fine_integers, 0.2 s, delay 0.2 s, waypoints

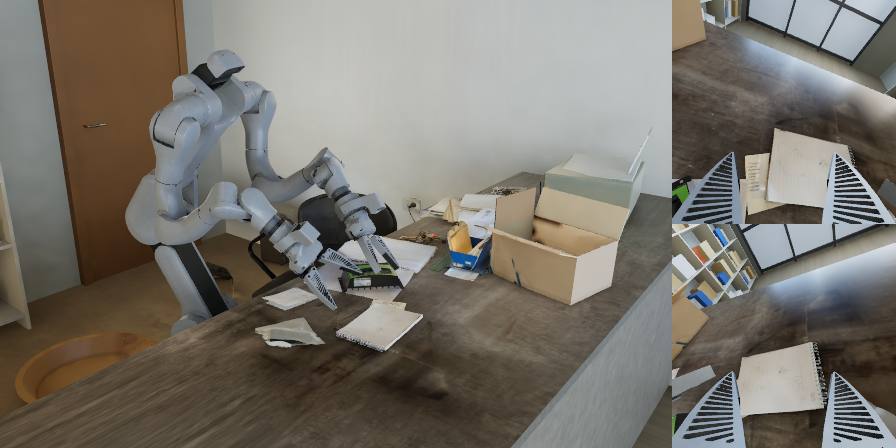R 490 -247 127, 77 9 -64, -21 -90 -38, 119. L 552 -73 124, 65 -33 -69, -15 -94 30, 119. Camera 987 -1664 856, -33 88 -34, 94 35 0
49000,-24709,12708,-25710,5186,-11750,11879,55197,-7313,12433,26075,-459,10089,11937

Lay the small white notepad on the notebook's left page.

49772,-24587,12382,-25644,6032,-11546,11879,56657,-12773,11845,25864,-652,9402,11916
